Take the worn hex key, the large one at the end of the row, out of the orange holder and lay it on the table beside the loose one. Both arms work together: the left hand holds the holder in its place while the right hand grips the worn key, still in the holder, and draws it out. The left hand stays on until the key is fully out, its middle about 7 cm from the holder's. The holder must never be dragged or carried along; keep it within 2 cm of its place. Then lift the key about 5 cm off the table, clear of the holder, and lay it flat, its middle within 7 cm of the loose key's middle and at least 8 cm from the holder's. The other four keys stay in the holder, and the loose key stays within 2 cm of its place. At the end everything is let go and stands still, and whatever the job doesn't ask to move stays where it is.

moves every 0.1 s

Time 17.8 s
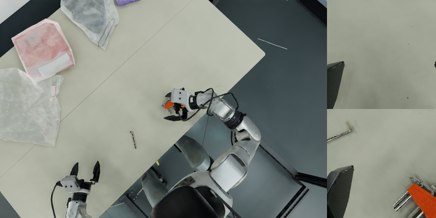C582 R498704282416554495506518598083e569683254 L425708230501544590596475511083e461687162

R503502500500504498460 L513500508501504501460
R506504499500509496460 L525500517502508502460
R506502499500508496460 L524500516502508502460
R506501498500508496466 L526500517502509503460
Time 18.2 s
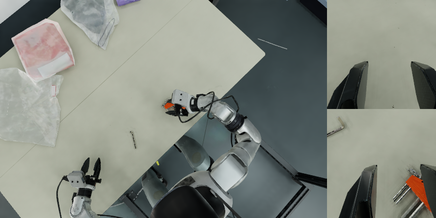C582 R500705282419558502515517597032e570684252 L432708234507542591597477503030e462688163

R507502499500509495478 L530500520502510503462
R508504498500510495491 L535500523502511504478
R508504498500511494500 L536500524502512504500
R508505498500511494500 L537501524503512504500
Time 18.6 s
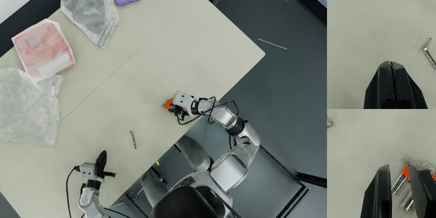C582 R503707282423563513528515595017e569686250 L443709241517540590598480490000e463690165

R508505497500511494500 L536501523503512503500
R508505498500511494500 L536501523503512503500
R508506498500511493500 L537501524503512504500
R508506498500510493500 L537502523503512504500
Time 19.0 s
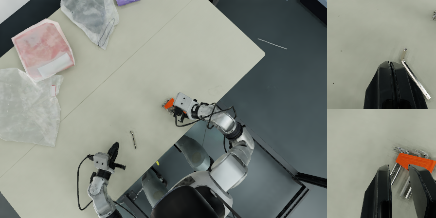C582 R505709282431568523543513590017e566690247 L455709249528538588596484477000e464693170

R509506498500510493500e493506496 L538503523503512504500
R509507498500511493500e493506496 L538503523503512504500
R507506497499510494500 L537503523502512503500
R506506496499509495500 L537505523502512503500
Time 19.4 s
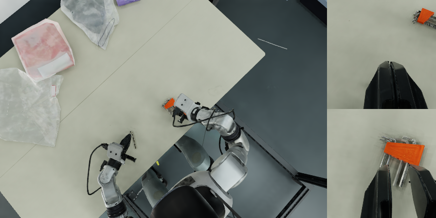C582 R509711282441573534556507583017e563692246 L466710257538536585592489463000e465695176

R507507496499509494500 L538506523502512503500
R506507496499509495500 L538506522502512504500
R506508495498509495500 L537507522502512504500
R505507495498509495500 L536507521502512504500
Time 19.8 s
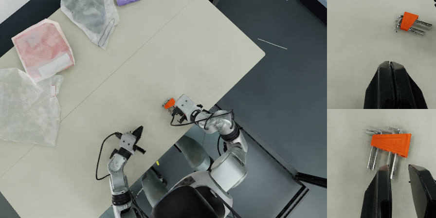C582 R512713283451577542567502574017e563693245 L478712265547536580587494451000e466696183

R504507495498508495500e510494502 L532507519502511503500
R501505495498505497500e514490504 L525506514502509502500
R500504495498502498500 L521505512502507502500
R498503495 L519504511501505501500
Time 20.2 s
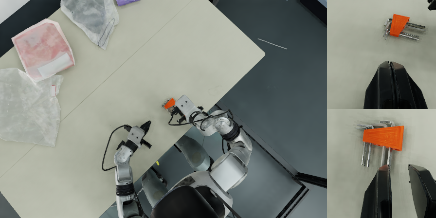C582 R513714283458579545572500569017e566691246 L485714269553536577583497444000e467696189

R500503496499500500500 L518502510501504501500
R501503497e511491503 L515502509501504501500
R500502498e512489504 L513501507502504501500
R499501497 L512500507502503501500
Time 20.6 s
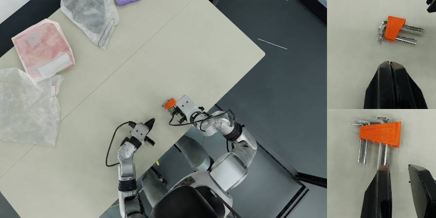C582 R514715283459579545573499568017e568689247 L488716272555536575581498442000e468696192

R497502496 L512499507502503501500
R500502497499499499500 L512499507501503501500
R501502499 L511499507501503501500
R501501498 L509498505
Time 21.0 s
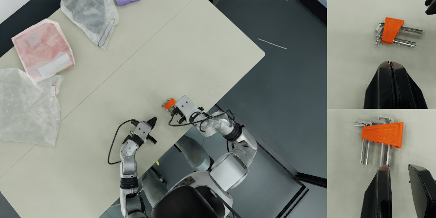C582 R514715283458579545573499568017e568689247 L490717273556537574580498441000e469696194

R500501498e505495503 L507497503
R500501498 L506496502
R500501498 L506496502
R499502497 L506496502
